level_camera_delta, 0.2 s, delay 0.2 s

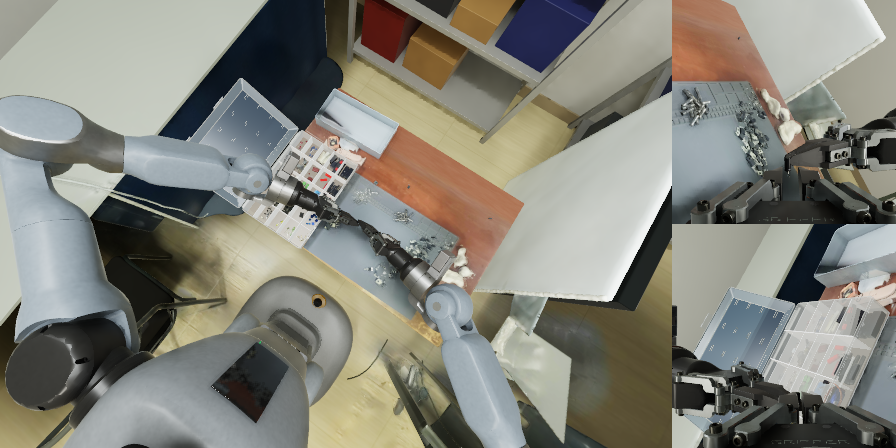R 61 743 136, -62 36 70, 61 78 13, 4. L 45 747 136, 87 36 -35, 8 -79 -61, 13. Camera 896, -1 98 18, 100 1 0

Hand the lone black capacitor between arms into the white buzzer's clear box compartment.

R500500500500500500496 L501501501500500500490
